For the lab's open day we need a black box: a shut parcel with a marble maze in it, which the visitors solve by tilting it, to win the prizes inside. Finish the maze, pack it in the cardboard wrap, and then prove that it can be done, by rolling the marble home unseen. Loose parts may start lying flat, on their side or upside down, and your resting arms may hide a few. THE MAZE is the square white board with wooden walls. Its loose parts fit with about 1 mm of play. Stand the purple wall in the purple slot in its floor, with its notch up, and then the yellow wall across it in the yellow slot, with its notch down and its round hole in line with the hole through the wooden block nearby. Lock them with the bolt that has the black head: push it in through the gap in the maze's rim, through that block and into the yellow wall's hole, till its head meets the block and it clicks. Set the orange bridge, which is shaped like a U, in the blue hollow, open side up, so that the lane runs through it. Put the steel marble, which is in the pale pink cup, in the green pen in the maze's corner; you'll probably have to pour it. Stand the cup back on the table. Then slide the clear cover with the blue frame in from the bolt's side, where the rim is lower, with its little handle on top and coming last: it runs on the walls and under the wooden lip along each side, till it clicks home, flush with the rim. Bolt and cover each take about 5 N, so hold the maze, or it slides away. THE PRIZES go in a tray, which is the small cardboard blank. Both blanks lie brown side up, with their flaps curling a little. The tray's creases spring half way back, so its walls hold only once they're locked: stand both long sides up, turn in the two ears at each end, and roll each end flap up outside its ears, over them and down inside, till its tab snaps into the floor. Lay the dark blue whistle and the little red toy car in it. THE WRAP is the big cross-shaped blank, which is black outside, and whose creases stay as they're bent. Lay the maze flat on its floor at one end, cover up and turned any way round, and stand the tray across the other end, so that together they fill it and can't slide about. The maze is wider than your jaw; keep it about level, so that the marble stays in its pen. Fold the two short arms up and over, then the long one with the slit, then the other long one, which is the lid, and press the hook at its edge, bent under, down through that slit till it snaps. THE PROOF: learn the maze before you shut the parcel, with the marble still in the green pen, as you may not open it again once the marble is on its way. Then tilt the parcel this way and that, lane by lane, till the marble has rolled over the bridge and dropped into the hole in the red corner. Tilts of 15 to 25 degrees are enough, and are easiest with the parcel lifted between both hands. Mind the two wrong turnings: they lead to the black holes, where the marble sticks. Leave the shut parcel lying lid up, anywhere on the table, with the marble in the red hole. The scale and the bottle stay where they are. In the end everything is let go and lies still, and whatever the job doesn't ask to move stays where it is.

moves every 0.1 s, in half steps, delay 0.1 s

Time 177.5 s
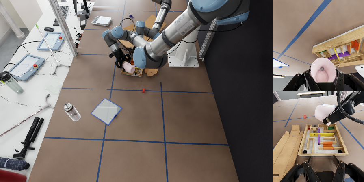C555 R497754511487581442402500522079 L481740471551572452568500573075

hold
hold
hold
L500488500
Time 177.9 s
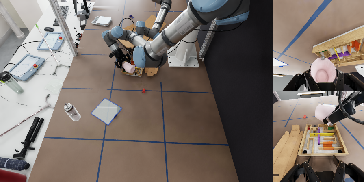C555 R497754511487581442402500522079 L481739471551571452568500573075

L500476500
L500464500
L498456500
L498462498
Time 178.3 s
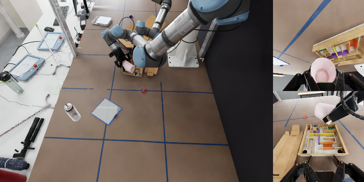C555 R497754511487581442402500522079 L481738472552571452568500573075

L500474498
L500484496
L500492496
L500498496
